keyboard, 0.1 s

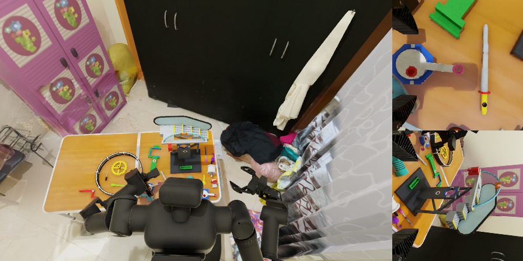R 241 1194 439, -74 27 62, 65 0 76, 105. L -302 1490 439, 11 99 6, 51 0 -86, 96. Camera 1521, 2 85 52, 100 -2 0

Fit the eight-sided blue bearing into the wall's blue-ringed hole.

L> d1 x40
